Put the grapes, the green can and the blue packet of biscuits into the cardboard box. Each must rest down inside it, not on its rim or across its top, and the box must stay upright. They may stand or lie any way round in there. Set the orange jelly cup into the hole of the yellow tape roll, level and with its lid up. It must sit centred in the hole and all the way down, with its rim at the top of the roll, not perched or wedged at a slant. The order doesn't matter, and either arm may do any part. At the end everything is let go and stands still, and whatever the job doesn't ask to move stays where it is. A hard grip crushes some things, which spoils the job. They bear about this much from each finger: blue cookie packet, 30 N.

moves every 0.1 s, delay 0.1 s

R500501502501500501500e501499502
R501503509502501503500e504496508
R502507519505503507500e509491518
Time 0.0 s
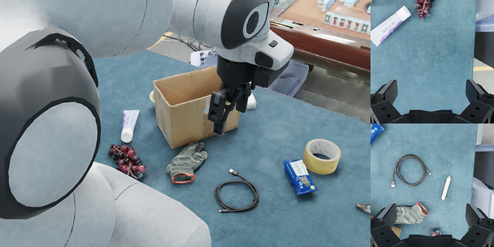C539 R519630407497600499445497417085e456543309 L417630473498600497444496417085e352543378

R506513531509506512500e515486530
R514519542512509515500e523481544
R526525549514512517500e532479556
R538531553516515518500e541478566
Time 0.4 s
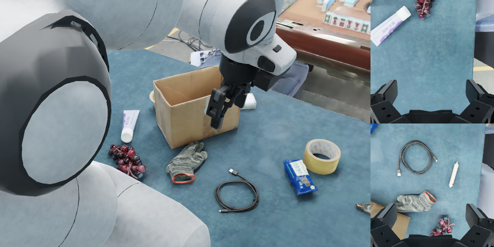C539 R518632414487599509440499420085e459540314 L417630473498600497444496417085e352543378

R550537554517519517500e549481572
R562543551516523515500e556486575
R573550543515526513500e561492575
R580556534513529511500e565499572
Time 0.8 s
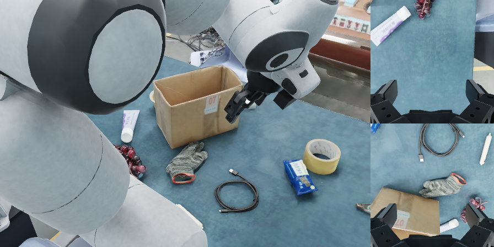C539 R530640428476592531425502434085e469536330 L417630473498600497444496417085e352543378

R585562521511530508500e567506568
R586566509508531506500e567512562
R581568497505530504500e563516555
R573566489502527502500e558519547
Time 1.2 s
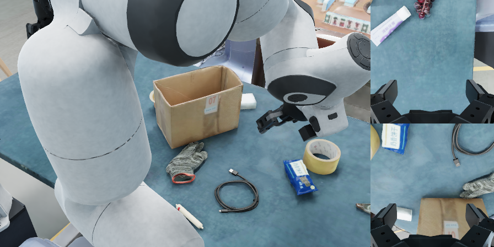C539 R553656433480585549408501461085e485536347 L417630473498600497444496417085e352543378

R562560485500523501500e550520539
R549549485499519500500e541518530
R534535490499513500500e530514521
R521521496499508499500e518510513
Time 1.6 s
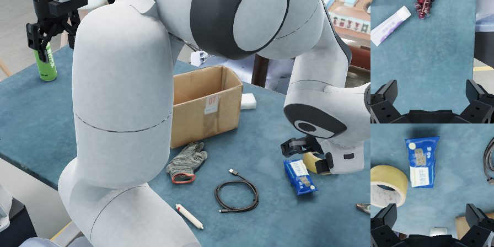C539 R569672428490585553401499484085e498540356 L417630473498600497444496417085e352543378

R513511501500504499500
R508506503
R506504503
R505505502
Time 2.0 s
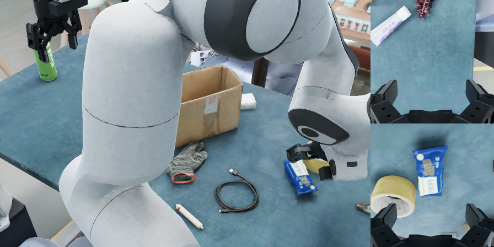C539 R572675427492585553401498488085e501542359 L417630473498600497444496417085e352543378

R504505501
R504506500
R503505500
R502503500
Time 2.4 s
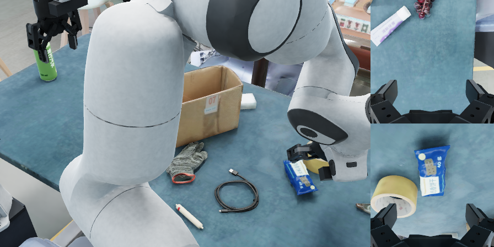C539 R573675427493585553401499489085e502542359 L417630473498600497444496417085e352543378

hold
hold
hold
hold
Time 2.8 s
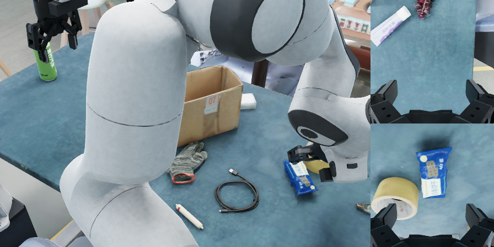C539 R574676427494585553401499489085e503543360 L417630473498600497444496417085e352543378

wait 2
R498512503500499500475
R496525507500499500475
R495539510499498500478
R495548512499498500488
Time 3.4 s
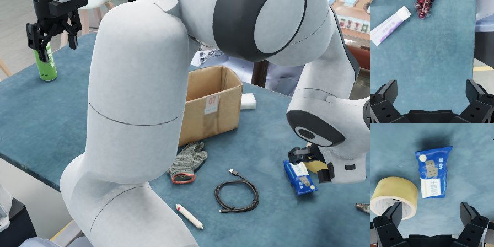C539 R573678428494584553401500489067e504544361 L417630473498600497444496417085e352543378

R498547512
R500542510
R503535508
R505530507
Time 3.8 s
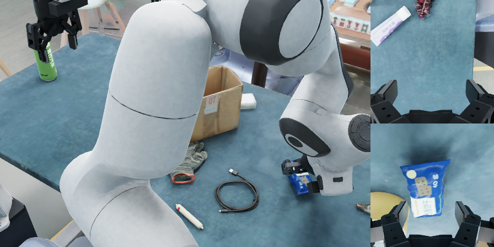C539 R570691431493585553401499487060e510549367 L417630473498600497444496417085e352543378

R505520506
R505512504
R505505503
R504501502
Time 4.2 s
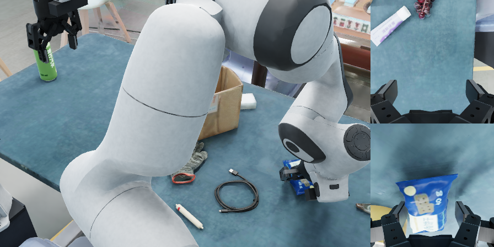C539 R570697432492585552401499487060e514553371 L417630473498600497444496417085e352543378

R504500502500500499487
R503501501500500499487
R502502501500500500489
R501502500
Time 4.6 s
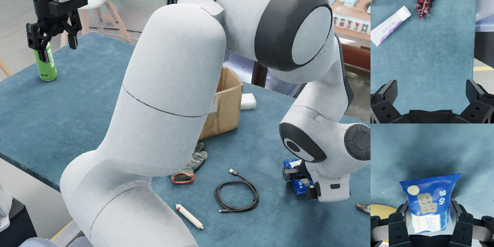C539 R571697432493585553401500487047e514553371 L417630473498600497444496417085e352543378

R500502500
R500502500
R500502500
R500502500
R500490500
R500478500
R499458500
R498439499
R496424498
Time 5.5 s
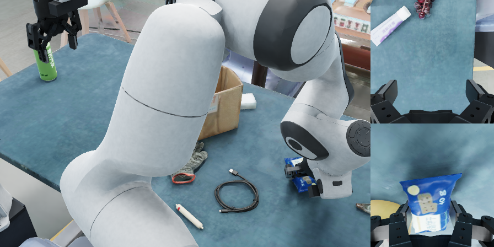C539 R573694433494585552401500487046e513552370 L417630473498600497444496417085e352543378

R491416495
R485414493
R482416491
R480420490499500503500
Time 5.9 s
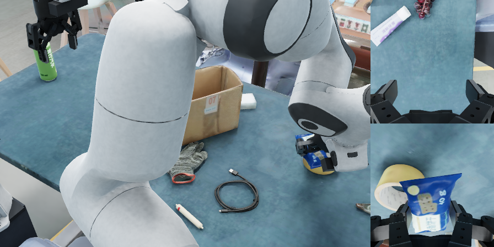C539 R577673435495585553401503487046e504544362 L417630473498600497444496417085e352543378

R479423489499500503500
R479434489499500504500
R479444489499500504500
R481464488498500504500
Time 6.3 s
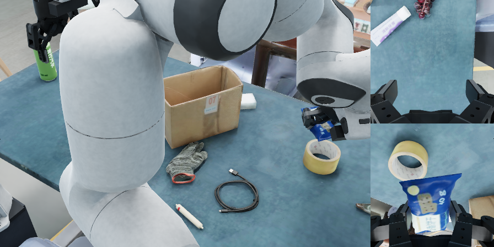C539 R576652436496584554401503487046e493538352 L417630473498600497444496417085e352543378

R482481488498500504500
R483493488498500504500
R484499488497500504500
R485500489497500503500
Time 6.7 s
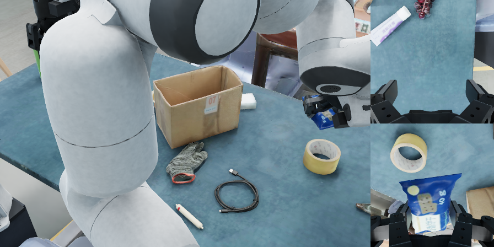C539 R575645435495584554401503487046e489537349 L417630473498600497444496417085e352543378

R486498490498500503500
R487496492
R490495494
R494496497
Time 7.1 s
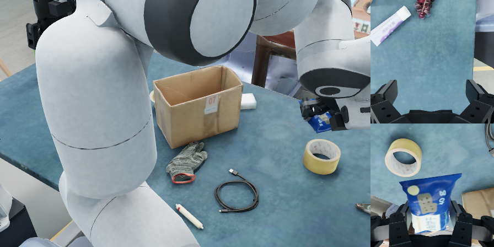C539 R573646433493585553401500487046e488537348 L417630473498600497444496417085e352543378

R497497499
hold
R501502501
R502502501
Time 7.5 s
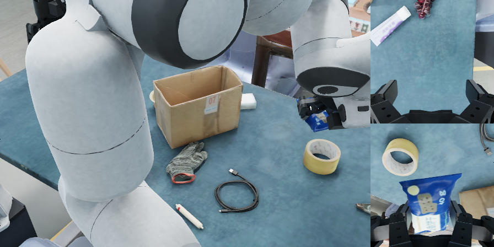C539 R571644432493585553401500487046e486536346 L417630473498600497444496417085e352543378

R502502501
R503502501
R503502501
R503502501
R503502502
R502502502
R502502502
R503501502
R503500502
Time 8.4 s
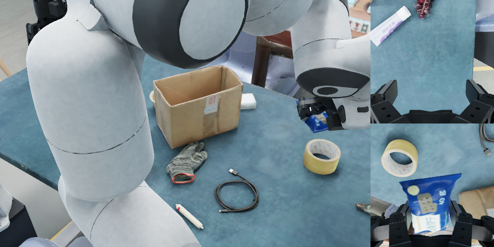C539 R571645432493585553401499487046e487536346 L417630473498600497444496417085e352543378

R503499502
R502499502
hold
hold
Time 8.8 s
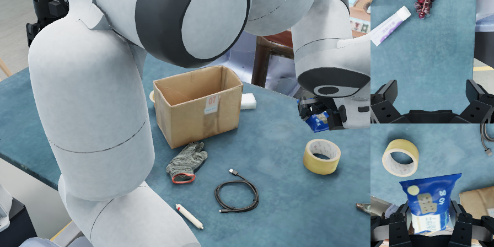C539 R572645432493585553401500487046e487536347 L417630473498600497444496417085e352543378

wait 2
R498500503499499500500e501500501
R493500512498498502500e503501504
R484500526496495503500e505502509
R473500540494493506500e508503515
R461500553491490507500e510505522
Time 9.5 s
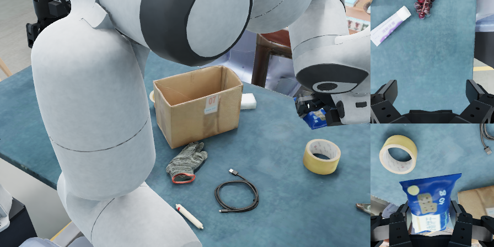C539 R569645436491585551401499484046e488536348 L417630473498600497444496417085e352543378

R451501562488489508500e510507529
R442502567484488507500e508509535
R436504568481488505500e504510541
R432505566479488502500e498512547
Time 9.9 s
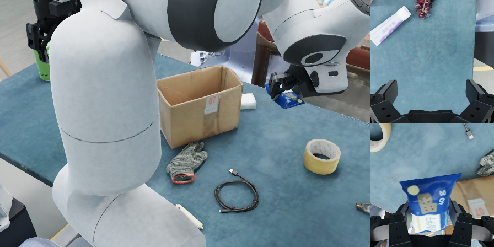C539 R554645454480590539404491472046e489538355 L417630473498600497444496417085e352543378

R430505562477489498500e490514550
R429504556476490493500e483515551
R432502550476492489500e476516548
R436499543478494486500e472516544
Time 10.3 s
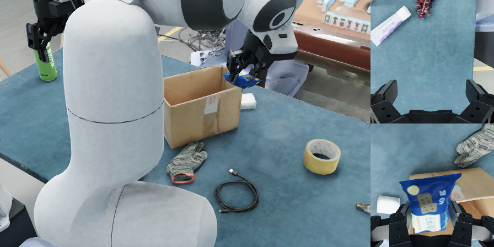C539 R530646473478596517409486461046e486541367 L417630473498600497444496417085e352543378

R443496536481496484500e469516538
R451494530484497483500e468515532
R461492523488498483500e470513526
R472492517491500485500e475511519
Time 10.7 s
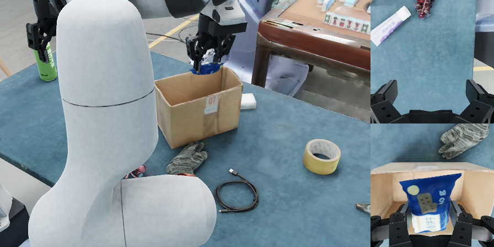C539 R508646485492600499411493456046e477545377 L417630473498600497444496417085e352543378

R486493510493501489500e483508513
R498494503495502494500e491505508
R507496498497503497500
R511496496497503498500
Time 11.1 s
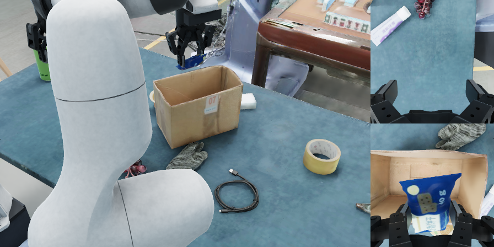C539 R500644490502600494411499454046e472547381 L417630473498600497444496417085e352543378

R509496495498503498500
R506497495498502499500
R504497495498502499500
R503498496
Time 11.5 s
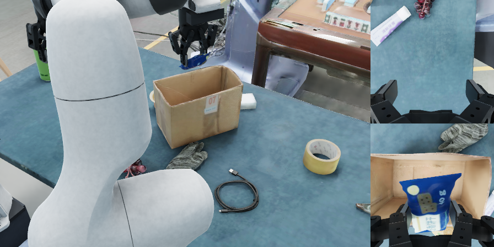C539 R502644490503600493411500455046e471548382 L417630473498600497444496417085e352543378

R502498497
hold
hold
hold
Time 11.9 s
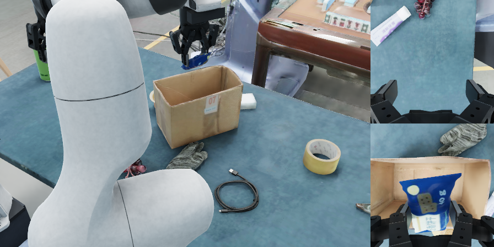C539 R503644489504600492410500456046e471548382 L417630473498600497444496417085e352543378

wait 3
R499515498
R498529496500501500500
R498543496
R498553498
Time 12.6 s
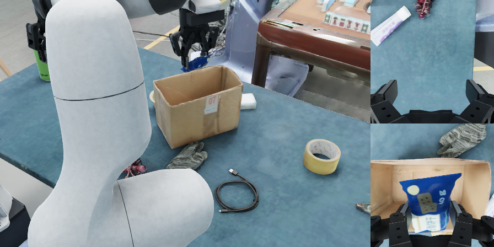C539 R503646488504599490410500457046e471548383 L417630473498600497444496417085e352543378

R497557501
R496544502503501502500
R495543504503501503500
R495543504504501503500
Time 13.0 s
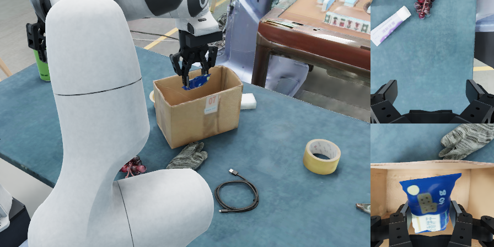C539 R503660487506599488410501457046e469551387 L417630473498600497444496417085e352543378

R496548505504500503500
R497539504504500503500
R498539504504500504500
R498536504504499504500
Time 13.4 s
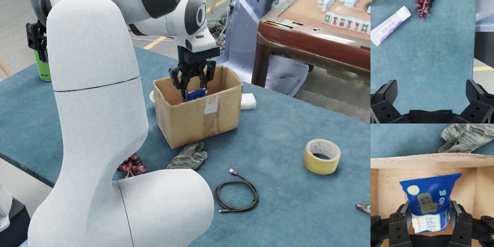C539 R503672487507599488409501458046e468555391 L417630473498600497444496417085e352543378

R498533504504499504500
R498530504504499504500
R498527504504499504500
R498523504504499503500
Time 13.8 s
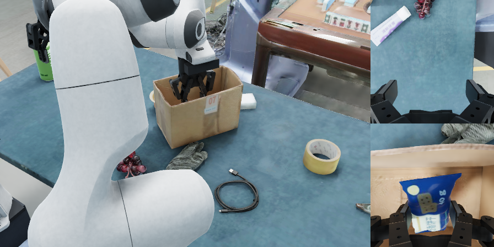C539 R503680487506599488409501458046e467558395 L417630473498600497444496417085e352543378

R498516504504499503500
R498514504504499503500
R498513504504499504500
R498514504504499504500
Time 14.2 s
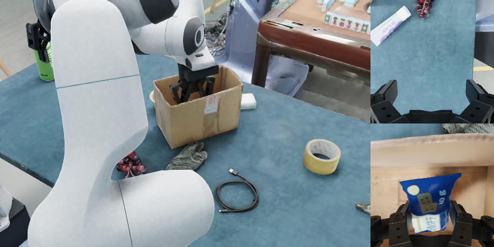C539 R503684487507599488409501458046e467560397 L417630473498600497444496417085e352543378

R498515503504499504500
R498515504504499504500
R498513504504499504500
R498510504504499503500
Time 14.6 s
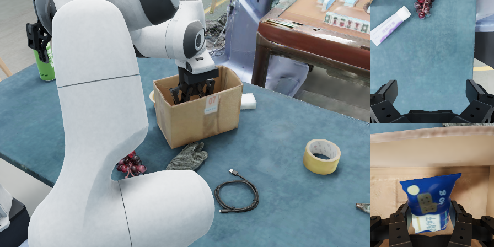C539 R503687487506599488409501458046e467561398 L417630473498600497444496417085e352543378

R498507504504499503500
R498506504504499503500
R498505504504499503500
R498505504504499503500
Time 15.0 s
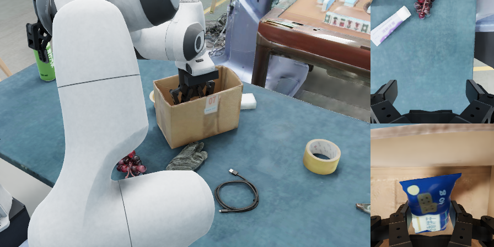C539 R503688487506599489409501458046e467562398 L417630473498600497444496417085e352543378

R499505502503499503500
R499503500502500502500
hold
hold
